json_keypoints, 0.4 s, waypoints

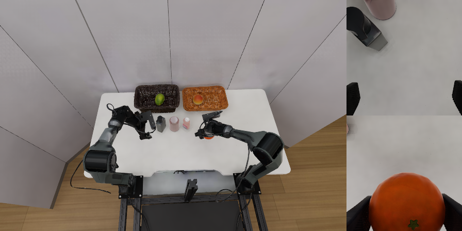R 260 -146 113, 30 -10 -95, 16 -97 16, 70. L 262 201 177, 7 -37 -93, -95 -31 5, 99. Camera -174 42 1078, 50 1 -87, -2 -100 -3
{"right": {"points": [223.9, -134.1, 227.4, 252.3, -102.2, 106.5, 267.2, -190.1, 120.5]}, "left": {"points": [254.6, 244.8, 288.4, 206.1, 182.5, 180.2, 318.9, 218.8, 173.9]}}

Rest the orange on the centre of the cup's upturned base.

{"right": {"points": [260.9, -68.2, 290.1, 283.0, -42.1, 172.5, 314.1, -79.6, 180.4]}, "left": {"points": [242.9, 255.1, 289.4, 193.0, 192.7, 181.9, 306.3, 228.6, 174.3]}}
